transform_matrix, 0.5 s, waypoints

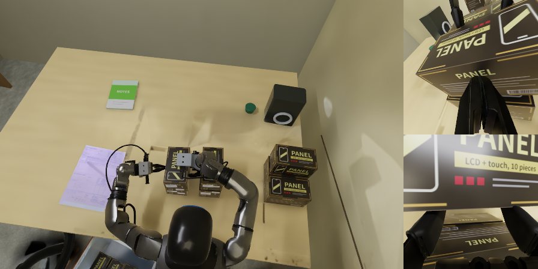R 326 44 172, 17 43 -89, 98 4 20, 66. L 316 152 167, 29 -91 -28, -90 -17 -40, 0. Camera -100 -15 1121, 53 2 -85, 8 -100 2
right matrix: -0.122 0.979 0.166 0.326 0.900 0.038 0.435 0.044 0.419 0.203 -0.885 0.172; gripper: 0.066
left matrix: -0.320 -0.901 0.294 0.316 -0.368 -0.167 -0.914 0.152 0.873 -0.401 -0.278 0.167; gripper: 0.000

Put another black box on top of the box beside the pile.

right matrix: -0.145 0.971 0.190 0.331 0.887 0.043 0.460 0.059 0.439 0.236 -0.867 0.164
left matrix: -0.383 -0.863 0.329 0.338 -0.357 -0.190 -0.915 0.134 0.852 -0.468 -0.235 0.157
